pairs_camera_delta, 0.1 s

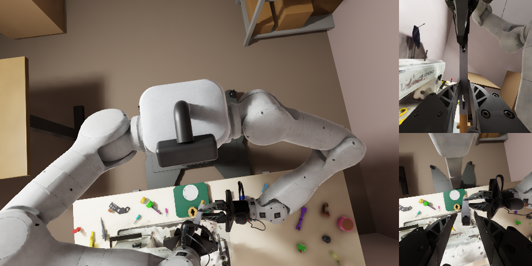R -11 290 715, 14 -10 98, 99 1 -14, 41. L 6 278 795, -99 3 -12, -1 -99 -10, 16. Camera 1047, 0 -16 -99

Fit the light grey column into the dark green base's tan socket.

R: position x=+2 y=-4 z=+16 rotation rx=+0.4 ry=-0.6 rz=-0.4 grip=-1 | L: grip=-16
